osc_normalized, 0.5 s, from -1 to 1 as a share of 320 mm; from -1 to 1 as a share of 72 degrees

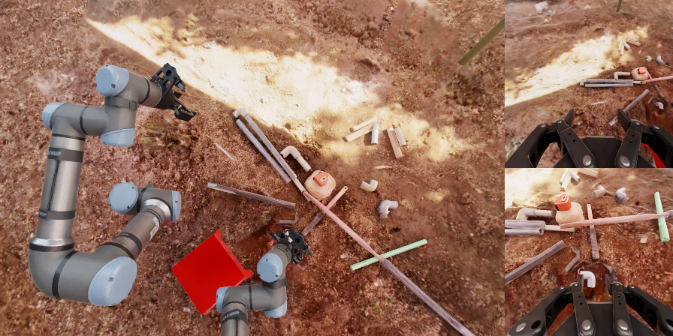R 435 -121 120, 47 5 -88, 8 -100 -1, 48. L 375 446 457, 49 0 -87, 1 -100 1, 88. Camera 260 -91 1320, 18 25 -95, 81 -58 0

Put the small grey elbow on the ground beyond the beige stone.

[-0.025, 0.005, -0.093, -0.004, -0.004, -0.012, -0.10, 0.000, 0.000, 0.000, 0.000, 0.000, 0.000, -1.00]
